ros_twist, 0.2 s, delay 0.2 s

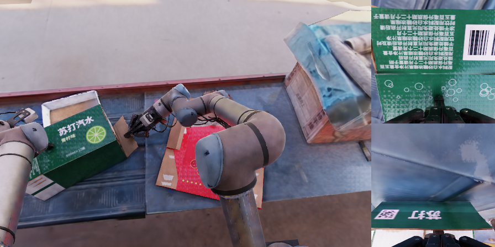R 537 237 61, -38 83 -41, -91 -42 0, 0. L 450 490 194, 15 -32 -94, 91 42 0, 1. Camera 60 25 995, 48 -4 -87, -8 -100 0

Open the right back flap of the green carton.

right_twist: {linear: {x: 0.005, y: -0.013, z: -0.058}, angular: {x: -0.18, y: -0.10, z: 0.01}}
right_gripper: {position: 0.000}
left_twist: {linear: {x: 0.000, y: 0.000, z: 0.000}, angular: {x: 0.00, y: 0.00, z: 0.00}}
left_gripper: {position: 0.000}
